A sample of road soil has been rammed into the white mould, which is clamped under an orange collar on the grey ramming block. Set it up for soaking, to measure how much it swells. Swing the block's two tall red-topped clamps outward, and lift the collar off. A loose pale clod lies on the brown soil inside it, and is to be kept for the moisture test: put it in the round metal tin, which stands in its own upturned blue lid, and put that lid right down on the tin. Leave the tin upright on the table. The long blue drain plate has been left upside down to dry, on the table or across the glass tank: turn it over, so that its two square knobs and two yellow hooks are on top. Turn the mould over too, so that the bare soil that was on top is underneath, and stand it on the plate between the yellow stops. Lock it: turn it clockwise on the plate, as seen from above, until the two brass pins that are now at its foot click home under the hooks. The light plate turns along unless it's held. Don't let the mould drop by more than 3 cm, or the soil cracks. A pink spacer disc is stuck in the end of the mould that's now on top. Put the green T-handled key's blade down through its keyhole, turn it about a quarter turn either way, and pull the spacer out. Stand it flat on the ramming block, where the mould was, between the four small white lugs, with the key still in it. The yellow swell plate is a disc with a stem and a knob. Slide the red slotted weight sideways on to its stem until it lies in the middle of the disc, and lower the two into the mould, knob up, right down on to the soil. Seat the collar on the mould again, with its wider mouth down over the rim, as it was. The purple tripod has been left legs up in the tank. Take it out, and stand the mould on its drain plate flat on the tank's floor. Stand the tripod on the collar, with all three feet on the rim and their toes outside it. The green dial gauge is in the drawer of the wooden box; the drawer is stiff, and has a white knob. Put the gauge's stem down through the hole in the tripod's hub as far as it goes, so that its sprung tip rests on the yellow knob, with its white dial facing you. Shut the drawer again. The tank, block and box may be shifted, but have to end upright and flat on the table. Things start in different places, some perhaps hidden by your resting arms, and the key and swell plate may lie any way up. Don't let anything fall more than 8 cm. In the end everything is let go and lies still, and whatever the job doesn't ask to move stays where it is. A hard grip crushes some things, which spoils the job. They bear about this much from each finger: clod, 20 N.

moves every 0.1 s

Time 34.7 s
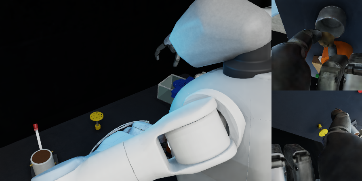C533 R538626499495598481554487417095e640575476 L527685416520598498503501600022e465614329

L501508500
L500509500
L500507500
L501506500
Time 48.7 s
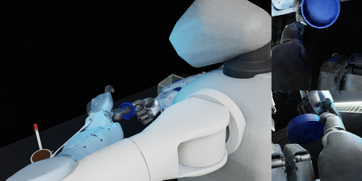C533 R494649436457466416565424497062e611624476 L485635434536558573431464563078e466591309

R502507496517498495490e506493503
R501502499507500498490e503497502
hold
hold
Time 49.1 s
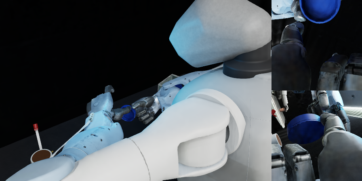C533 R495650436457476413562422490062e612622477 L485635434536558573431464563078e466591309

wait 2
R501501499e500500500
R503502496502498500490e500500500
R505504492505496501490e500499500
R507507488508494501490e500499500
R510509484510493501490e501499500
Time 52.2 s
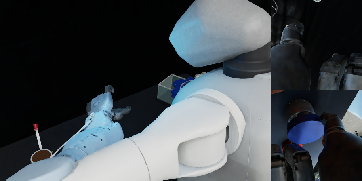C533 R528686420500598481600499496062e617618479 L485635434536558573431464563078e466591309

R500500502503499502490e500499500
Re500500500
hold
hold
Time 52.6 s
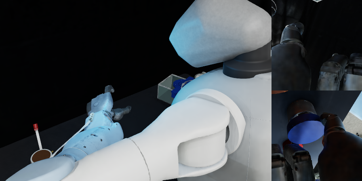C533 R528686420499599483600500496062e617617479 L485635434536558573431464563078e466591309

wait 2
R500502499
R499503499
R499503499
R499504499
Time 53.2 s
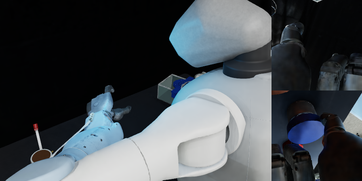C533 R528687420499599483600500496062e616618479 L485635434536558573431464563078e466591309

R499504499499500501490
R499503499
R500503500
R500503500
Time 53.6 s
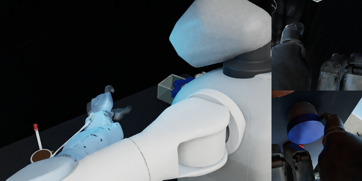C533 R527689420498598482600501496062e616618478 L485635434536558573431464563078e466591309

R500503499
R500504499
R500504500
R500504500
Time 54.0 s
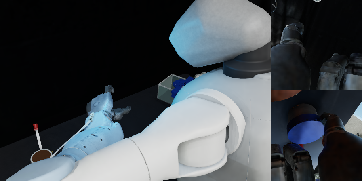C533 R528690420498598482600501496062e616619478 L485635434536558573431464563078e466591309

R499503499
R500503499
R500504500
R500504500
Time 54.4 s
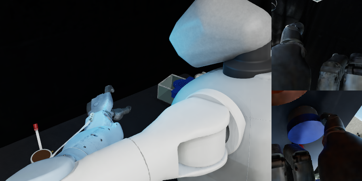C533 R527692420498598482600501496062e616619478 L485635434536558573431464563078e466591309

R500504499
R500504499
R500503499
R500503500
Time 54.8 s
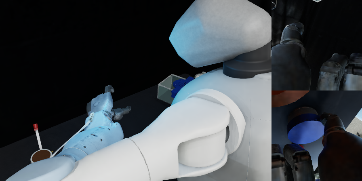C533 R527693419498598482600501496062e615620478 L485635434536558573431464563078e466591309

R500500500
hold
R500500500
hold
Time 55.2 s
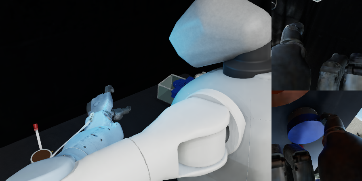C533 R527693419498598482600501496062e615620478 L485635434536558573431464563078e466591309

hold
R500500500500500500523
R500500500500500500523
R500500500500500500514
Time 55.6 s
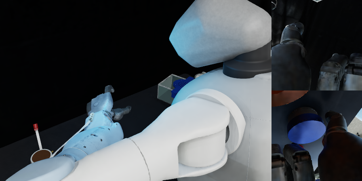C533 R527693419498598482600501496077e615620478 L485635434536558573431464563078e466591309

hold
hold
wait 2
R500480500
R500460500
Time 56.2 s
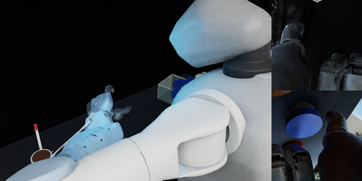C533 R527687419499598482600501496078e616618478 L485635434536558573431464563078e466591309

R500466501500500501460
R500479501500500501460
R500490501500500500484
R500497501
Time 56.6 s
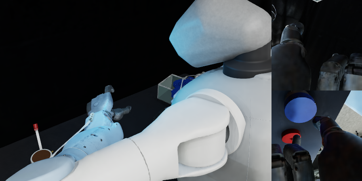C533 R527679419498598482600501496037e618615480 L485635434536558573431464563078e466591309

hold
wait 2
R498504520504504499500e504498500
R497510575516513496500e515492501
R506510639530524491500e527486500
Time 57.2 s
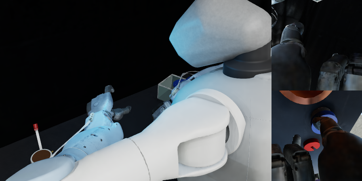C533 R527682442502600499598498483037e622613480 L485635434536558573431464563078e466591309

R528499677536532487500e535481498
R524494607521520493500e522488498
R537484598519521492500e521489497
R557474620523527489500e525486495
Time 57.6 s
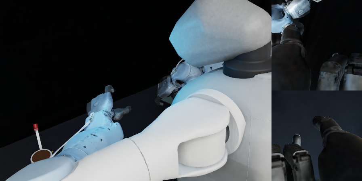C533 R541677497523592532585498447037e632607479 L485635434536558573431464563078e466591309

R551475592518521491500e521488495
R522489534507508496500e508496498
R504498505
hold
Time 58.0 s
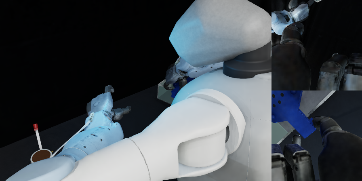C533 R550672513532587539577500436037e636605478 L485635434536558573431464563078e466591309

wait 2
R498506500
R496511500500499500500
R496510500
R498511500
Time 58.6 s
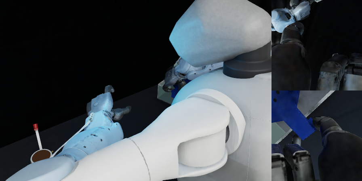C533 R549676513532586539578500437037e635606478 L485635434536558573431464563078e466591309

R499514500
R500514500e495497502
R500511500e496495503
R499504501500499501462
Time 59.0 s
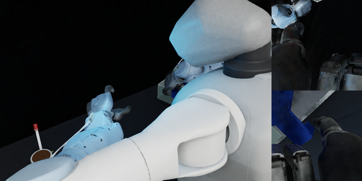C533 R549681513532586539578500437037e633606479 L485635434536558573431464563078e466591309

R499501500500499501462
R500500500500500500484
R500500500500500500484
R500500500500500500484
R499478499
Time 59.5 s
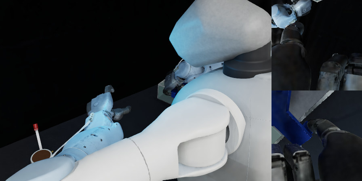C533 R549679512531587539578500438020e634605479 L485635434536558573431464563078e466591309

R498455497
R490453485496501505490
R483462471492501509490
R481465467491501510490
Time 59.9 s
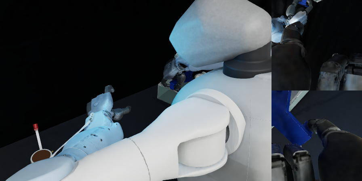C533 R545664505525591533578501437020e637601479 L485635434536558573431464563078e466591309

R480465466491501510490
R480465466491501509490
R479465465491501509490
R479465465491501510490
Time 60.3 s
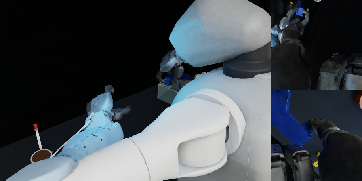C533 R537649490512598519576503435020e636600479 L485635434536558573431464563078e466591309

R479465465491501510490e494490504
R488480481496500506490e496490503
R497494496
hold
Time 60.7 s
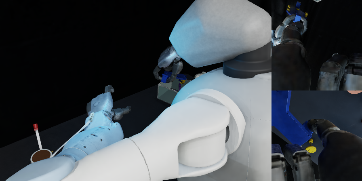C533 R532640482504599511576505435020e635598480 L485635434536558573431464563078e466591309

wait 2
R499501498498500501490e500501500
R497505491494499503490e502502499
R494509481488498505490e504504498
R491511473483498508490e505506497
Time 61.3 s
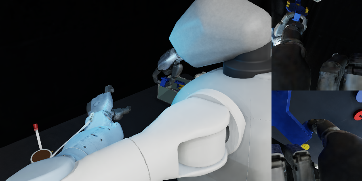C533 R529643476497600498577501436020e636599479 L485635434536558573431464563078e466591309

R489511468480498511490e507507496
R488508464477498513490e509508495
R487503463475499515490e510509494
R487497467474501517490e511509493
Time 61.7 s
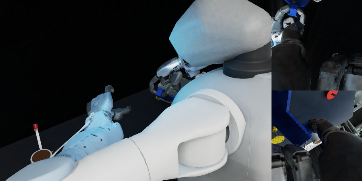C533 R524645461477590463578495438020e640603477 L485635434536558573431464563078e466591309

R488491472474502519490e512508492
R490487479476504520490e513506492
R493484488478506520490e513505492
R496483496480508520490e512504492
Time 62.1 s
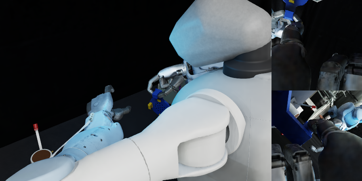C533 R520639453450561439575496434020e645605474 L485635434536558573431464563078e466591309

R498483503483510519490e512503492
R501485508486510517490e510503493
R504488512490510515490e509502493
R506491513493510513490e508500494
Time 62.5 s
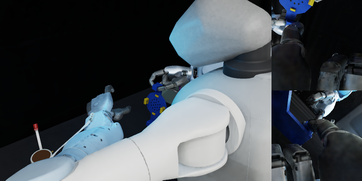C533 R521633457428534439565500424020e649606471 L485635434536558573431464563078e466591309

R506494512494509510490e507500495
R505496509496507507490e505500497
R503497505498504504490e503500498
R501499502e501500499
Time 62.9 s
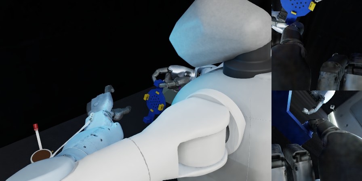C533 R523631460421524444558502419020e651606470 L485635434536558573431464563078e466591309

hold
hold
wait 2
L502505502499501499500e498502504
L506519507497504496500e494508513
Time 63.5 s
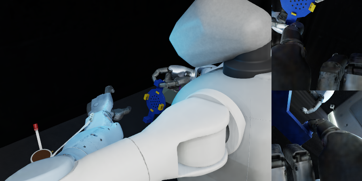C533 R523631460421524444558502419020e651606470 L485637435538558572431466564079e465592311

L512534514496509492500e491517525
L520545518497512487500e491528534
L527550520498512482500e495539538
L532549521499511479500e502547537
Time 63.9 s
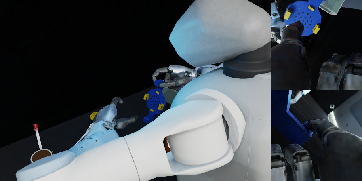C533 R523631460421524444558502419020e651606470 L493655443560550562437482576079e463605324

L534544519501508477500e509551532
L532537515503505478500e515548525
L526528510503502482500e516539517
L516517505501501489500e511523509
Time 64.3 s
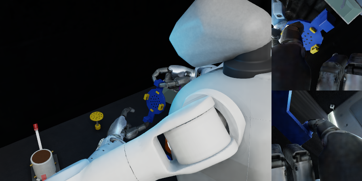C533 R523631460421524444558502419020e651606470 L504668448575529559439497579079e467622334

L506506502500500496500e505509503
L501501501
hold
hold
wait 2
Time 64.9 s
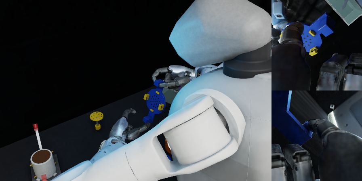C533 R523631460421524444558502419020e651606470 L505669449576527560439498579079e468624334

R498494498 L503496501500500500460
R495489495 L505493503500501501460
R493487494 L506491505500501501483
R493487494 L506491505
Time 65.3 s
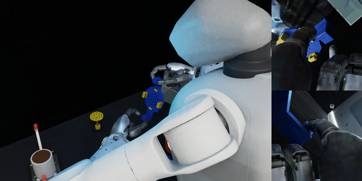C533 R520627459421524444558502419020e650606470 L507667450576528559439497579037e468623335

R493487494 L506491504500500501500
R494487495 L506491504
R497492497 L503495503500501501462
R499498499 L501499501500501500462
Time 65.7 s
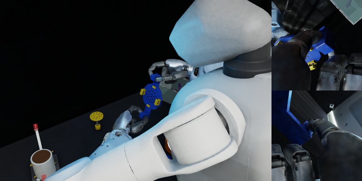C533 R518623457421524444558502419020e649606471 L509664451576529559440497580019e467622336

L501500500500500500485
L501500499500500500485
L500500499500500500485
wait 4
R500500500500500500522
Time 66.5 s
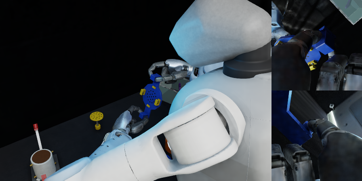C533 R518623457421524444558502419020e649606471 L509664451576529559439497580019e467622335

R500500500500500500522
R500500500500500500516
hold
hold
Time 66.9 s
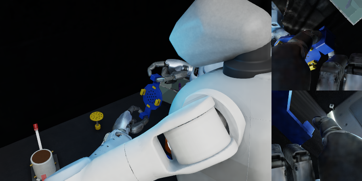C533 R518623457421524444558502419036e649606471 L509664451576529559440497580019e467622335

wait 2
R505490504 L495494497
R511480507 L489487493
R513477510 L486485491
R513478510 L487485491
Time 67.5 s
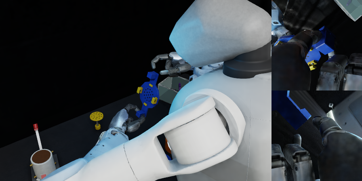C533 R523615460421524444558502419036e654601469 L505659448576529559440497580019e466619332

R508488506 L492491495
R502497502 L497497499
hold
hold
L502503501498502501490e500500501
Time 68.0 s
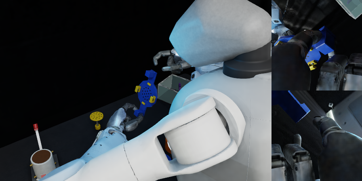C533 R524613461421524444558502419036e655599468 L504658447576529558440497580019e466617330

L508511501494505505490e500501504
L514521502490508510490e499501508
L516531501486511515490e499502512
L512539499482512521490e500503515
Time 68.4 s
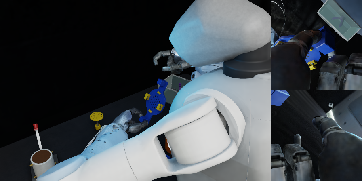C533 R524613461421524444558502419036e655599468 L510669447575553540452502587019e465618334

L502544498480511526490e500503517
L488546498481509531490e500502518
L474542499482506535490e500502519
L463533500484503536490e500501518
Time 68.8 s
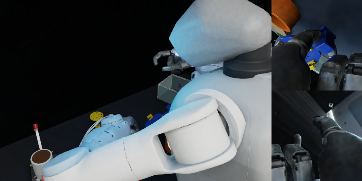C533 R524613461421524444558502419036e655599468 L504686446549586514459508591019e465619341

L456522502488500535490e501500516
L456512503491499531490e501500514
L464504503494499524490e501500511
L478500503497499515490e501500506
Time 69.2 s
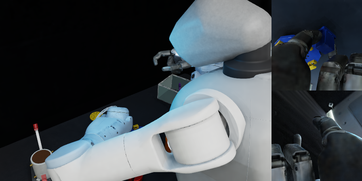C533 R524613461421524444558502419036e655599468 L486693447503600500456502590019e466619346

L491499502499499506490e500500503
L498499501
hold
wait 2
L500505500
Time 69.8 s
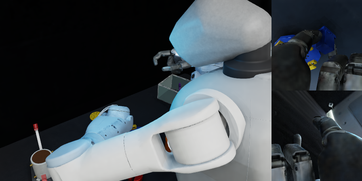C533 R524613461421524444558502419036e655599468 L484693447500600499456501590019e466619347

L499509499501500501490
L500507499
L500502500501500500523
L499500500500500500523
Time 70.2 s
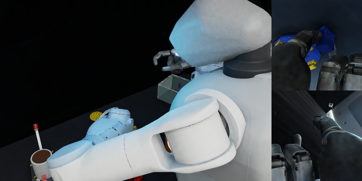C533 R524613461421524444558502419036e655599468 L485695447500600500456500590026e466619347

L499500500500500500516
hold
hold
hold
hold
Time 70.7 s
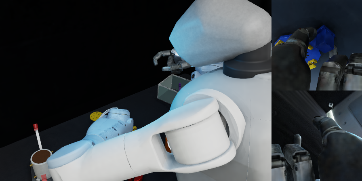C533 R524613461421524444558502419036e655599468 L484695447500600500456500590035e466619347

L500481500500500500540
L500460500500500500540
L499472500500499500538
L499493500500499500521
